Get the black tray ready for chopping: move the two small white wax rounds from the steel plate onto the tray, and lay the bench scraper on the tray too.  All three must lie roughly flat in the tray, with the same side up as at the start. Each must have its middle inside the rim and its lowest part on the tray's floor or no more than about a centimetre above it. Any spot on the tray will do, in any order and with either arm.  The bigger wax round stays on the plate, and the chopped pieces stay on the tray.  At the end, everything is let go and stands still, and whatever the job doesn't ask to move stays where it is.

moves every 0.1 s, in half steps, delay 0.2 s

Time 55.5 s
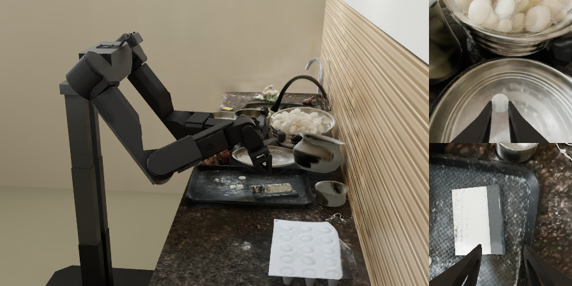C520 R549676649543590504507501400049e460653614 L558684749552562558575500434019e474663753

L467492440498524498490
L465494444498524498490
L461494440498528498490e457528495
L463496444498524498490e459526495
L459502444496522500490
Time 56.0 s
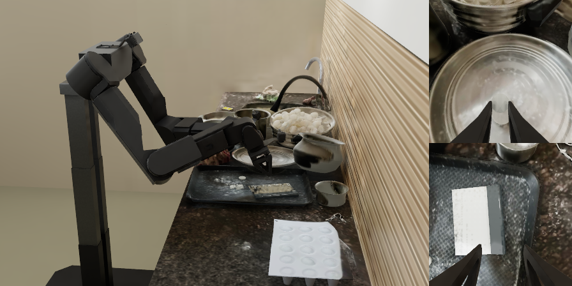C520 R549676649543590504507501400049e460653614 L549684736561565546561499420019e465670754

L460494432498528500490
L462492438498524498490
L459498442498524498490
L458498438498526500490
L461498442498524500490
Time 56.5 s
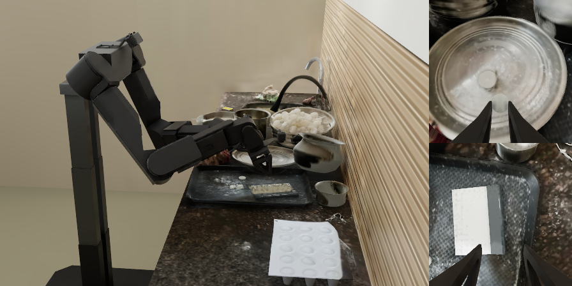C520 R549676649543590504507501400049e460653614 L540685724568566532544499410019e457675754

L461498444498524500490
L458498438498528500490
L459500442498524500490
L459502444498524500490
L459504440498528500490
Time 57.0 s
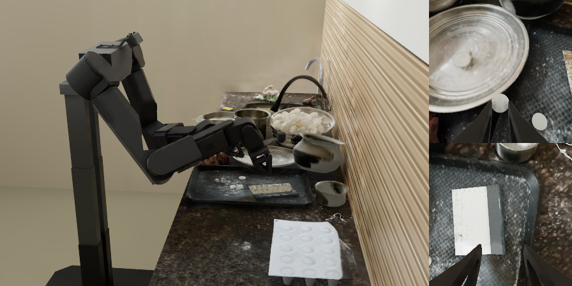C520 R549676649543590504507501400049e460653614 L530685710573567517523499403019e452677754

L464504450498524500490
L467518460500526502490
L469532461500530502490
L470548471502532500490
L473560477500530502490
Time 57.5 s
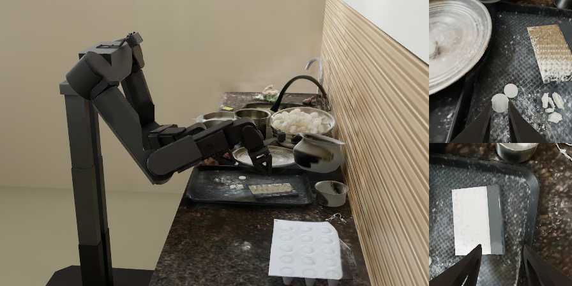C520 R549676649543590504507501400049e460653614 L522687697574568499501498400019e449679755

L483552490502522502490
L489546495502514502490e497500523
L494538497502508502490
L496534502506504501490
L498522504504500502516
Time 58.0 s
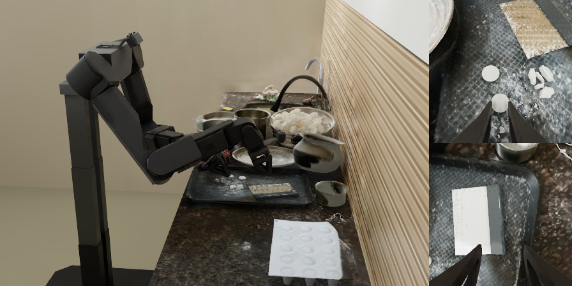C520 R549676649543590504507501400049e460653614 L518698691572567483481496402019e445679761

L496516502502500502516
L496514500502500502513
L496512500
L496510500
L496510500
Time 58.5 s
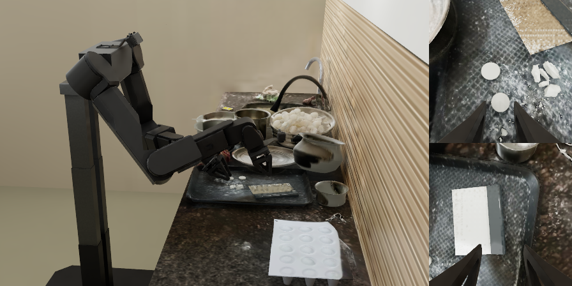C520 R549676649543590504507501400049e460653614 L518700692572567483480497402033e446679762

L496510500
L498488500
L502466500
L500444504
L503422508
L496416515497502494500
L488420518497502494500
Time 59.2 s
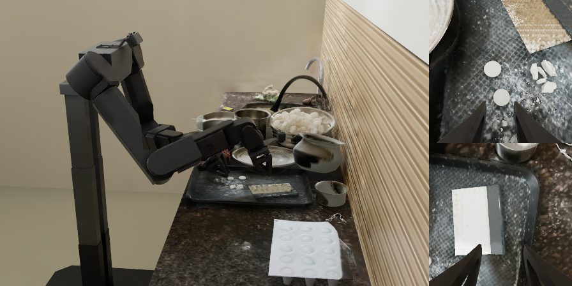C520 R549676649543590504507501400049e460653614 L517697692570570485481498402033e447679762

L484418516497502494500
L484418518497504494500
L495442509497504494500
L504470502499502494500e502500500
L504492498e495502495
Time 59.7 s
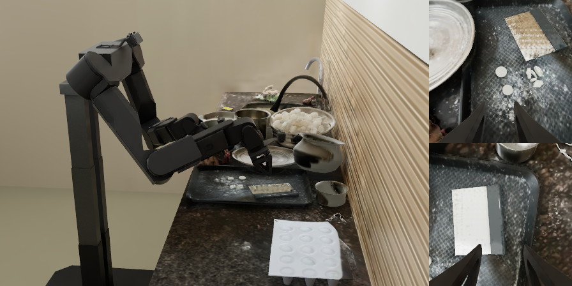C520 R549676649543590504507501400049e460653614 L512680697569570485481498402033e450677766

hold
hold
hold
hold
hold
hold
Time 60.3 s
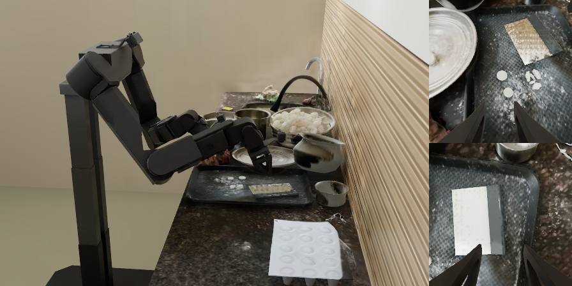C520 R549676649543590504507501400049e460653614 L513676698571568484479499402033e451677766

hold
hold
hold
hold
hold
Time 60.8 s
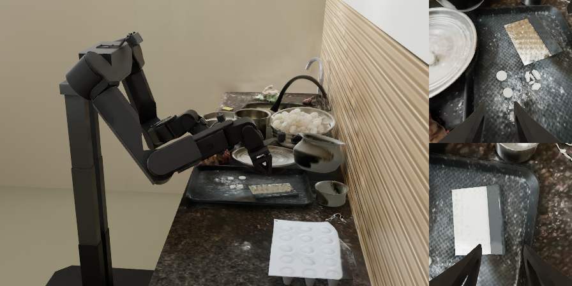C520 R549676649543590504507501400049e460653614 L513676698571568484479498402033e451677766

hold
hold
hold
hold
hold
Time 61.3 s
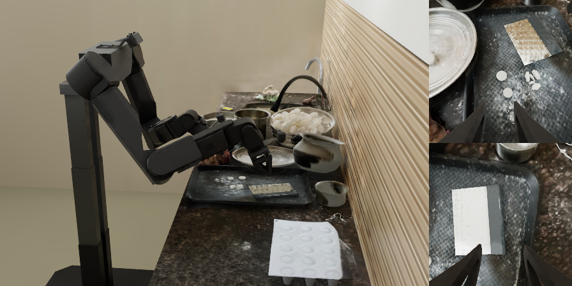C520 R549676649543590504507501400049e460653614 L513676698571568484479498402033e451677766

done
